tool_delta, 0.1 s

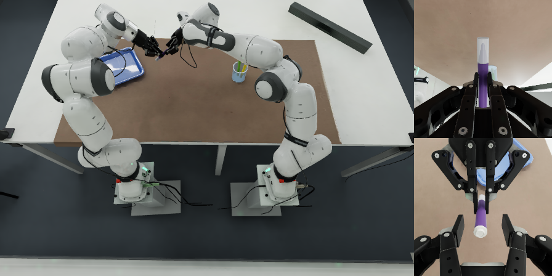R -213 867 911, -71 70 5, 8 1 100, 55. L -252 903 911, 70 71 -7, 9 0 100, 15. Camera 1105, 0 91 41, 100 0 0

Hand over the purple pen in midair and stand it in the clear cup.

R500500499500500500499 L500500500500500500485
